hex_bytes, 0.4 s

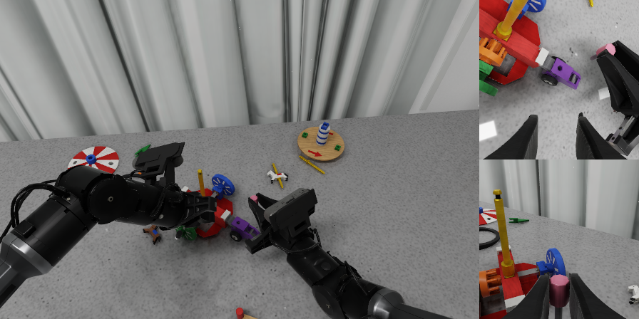R 34 545 371, -56 17 81, 82 -3 57, 13. L -69 502 316, 47 82 34, 88 -44 -15, 26. Camera 654, 0 75 66, 100 0 0

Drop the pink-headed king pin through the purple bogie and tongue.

76D6D4875857825816FFF8047F9803808802809BE0
